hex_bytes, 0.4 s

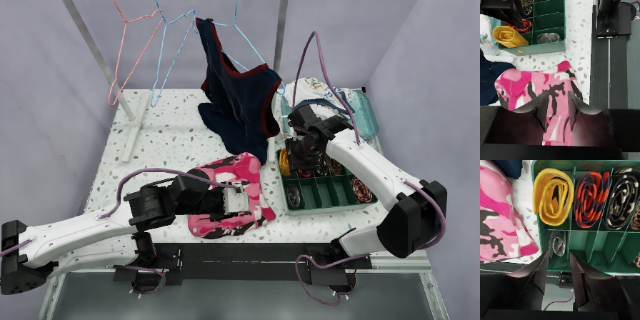R 189 705 357, -5 96 26, 99 2 14, 35. L 0 651 218, 85 50 17, 9 17 -98, 30. Camera 854, 0 87 48, 100 0 0

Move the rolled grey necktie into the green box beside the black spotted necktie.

7667B48D67EF8088009BE800800800800800800A7C
